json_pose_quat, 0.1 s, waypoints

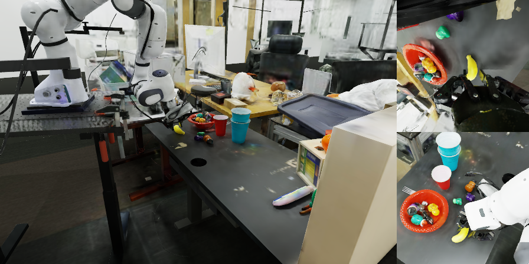R 465 92 31, 22 36 -91, -90 -29 -33, 43. Camera 351 -1141 548, 17 90 -40, 98 -18 1
{"arm": {"position": [0.465, 0.092, 0.031], "rotation": [0.215, -0.803, 0.556, 0.011], "gripper": 0.043}}

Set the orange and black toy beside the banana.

{"arm": {"position": [0.453, 0.084, 0.051], "rotation": [0.215, -0.802, 0.558, 0.006], "gripper": 0.051}}
